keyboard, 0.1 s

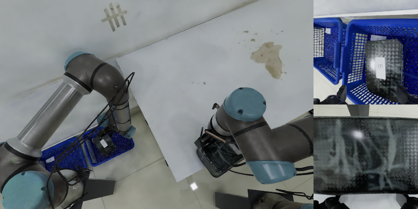R 178 646 151, 0 100 0, -84 0 -53, 88. L -405 1211 287, -47 76 -44, 62 65 45, 87. Camera 657, -3 91 41, 100 3 0

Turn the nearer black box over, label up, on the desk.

R> a1 r6 w1
